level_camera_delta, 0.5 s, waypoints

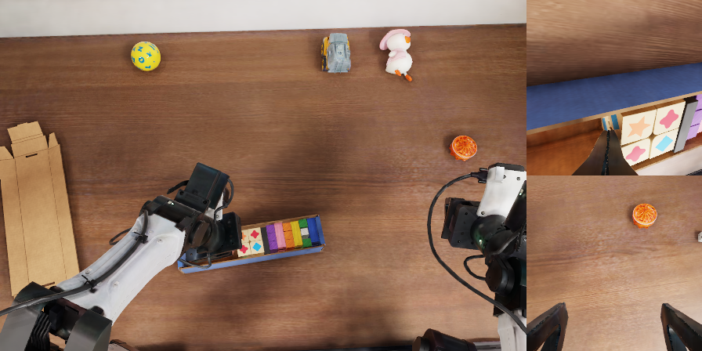R 338 706 222, 8 75 65, 99 0 -12, 68. L -58 844 191, 35 94 5, 92 -35 15, 0. Camera 896, 0 93 37, 100 0 0

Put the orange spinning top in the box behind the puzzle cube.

R518496537487506504512 L475475499501499502500
